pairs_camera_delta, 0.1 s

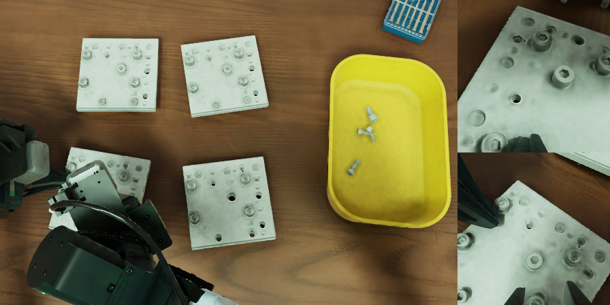R -147 64 622, -35 -40 85, 88 -45 15, 19. L -225 39 680, 78 10 61, 16 92 -36, 0. Camera 712, 2 -30 -95

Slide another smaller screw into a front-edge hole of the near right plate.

R: position x=+0 y=+0 z=+0 rotation rx=-0.1 ry=+0.0 rz=-0.1 grip=-1 | L: position x=-2 y=+9 z=+9 rotation rx=-1.9 ry=-1.9 rz=+1.6
